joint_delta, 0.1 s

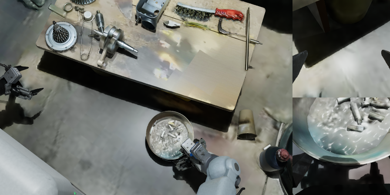R joints -38 44 -29 56 6 7 -48, 390 -286 45, 8 48 -88, 99 -17 0, 101. L joints 106 -19 -3 -110 -50 -15 -20, 274 306 196, 71 -22 -67, -29 -96 0, 101. Camera 155 -278 1476, 22 16 -96, 58 -82 0

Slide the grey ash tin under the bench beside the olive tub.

R475505509556493455521500
